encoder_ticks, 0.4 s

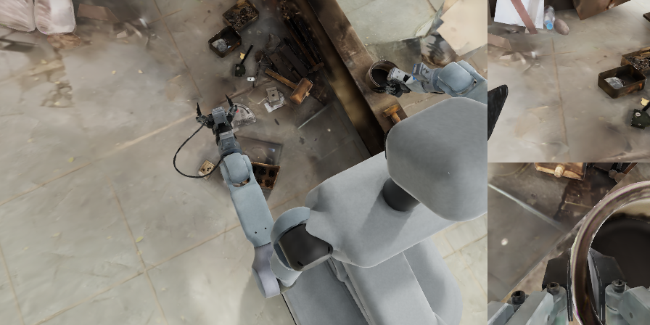R joints -113 31 60 114 21 -26 -40, 341 -377 272, 47 31 -82, 70 -71 13, 13. L joints 79 -77 -32 -115 -9 23 4, 539 222 364, 96 -12 -26, -13 -99 -3, 101. Camera 63 314 1439, 20 -8 -98, -44 -90 -1
763,2402,2731,3342,2289,1747,1594,13,2942,1171,1687,737,1940,2309,2090,101

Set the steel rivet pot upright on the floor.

765,2402,2732,3345,2289,1750,1597,0,2942,1171,1687,737,1940,2309,2090,101
